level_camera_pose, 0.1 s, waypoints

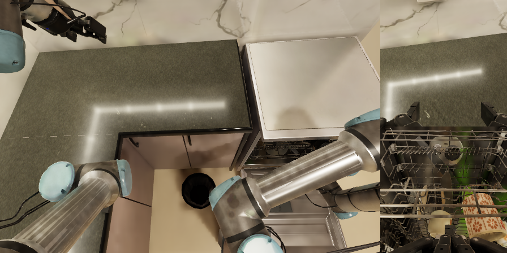R 560 1018 427, -1 68 73, -100 0 -2, 0. L -316 382 481, 6 89 46, 99 1 -15, 88. Camera 1662, -6 89 44, 100 7 0
R640754357499568573400500498000 L421596370506589546599501485088

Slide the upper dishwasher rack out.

R640759360499568573400501499000
